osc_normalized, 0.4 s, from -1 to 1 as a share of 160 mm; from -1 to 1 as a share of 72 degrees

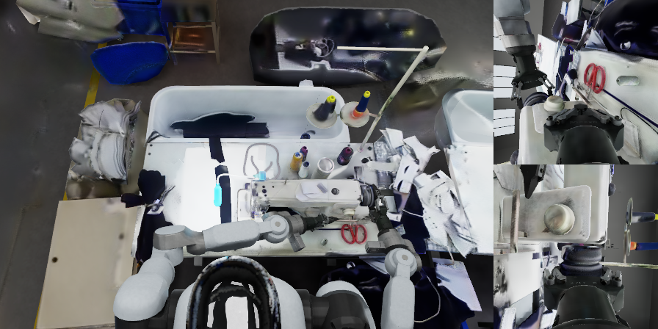R 423 -482 154, 95 10 -30, 30 2 95, 76. L 333 -356 92, 22 -86 -47, -20 43 -88, 0. Camera 7 -23 1416, 39 1 -92, 0 -100 -1

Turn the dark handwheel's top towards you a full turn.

[0.013, 0.002, 0.020, -0.001, -0.225, 0.001, -0.41, 0.000, 0.000, 0.000, 0.000, 0.000, 0.000, 1.00]
